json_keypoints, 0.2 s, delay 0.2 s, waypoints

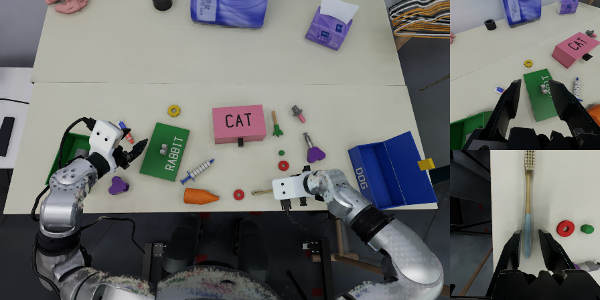R 269 -150 18, 2 18 -98, 95 31 8, 27. L 293 259 139, 78 -29 -55, -35 -94 0, 45. Camera 146 34 691, 27 2 -96, 19 -98 3
{"right": {"points": [266.0, -171.7, 135.7, 246.5, -157.3, 15.8, 291.3, -142.5, 19.6]}, "left": {"points": [199.2, 293.8, 204.8, 281.7, 228.6, 138.5, 304.3, 289.1, 138.6]}}

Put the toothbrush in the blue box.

{"right": {"points": [263.3, -172.4, 129.9, 248.4, -156.2, 10.5, 282.8, -145.2, 13.2]}, "left": {"points": [199.9, 292.9, 204.8, 282.4, 227.9, 138.3, 305.0, 288.7, 138.5]}}
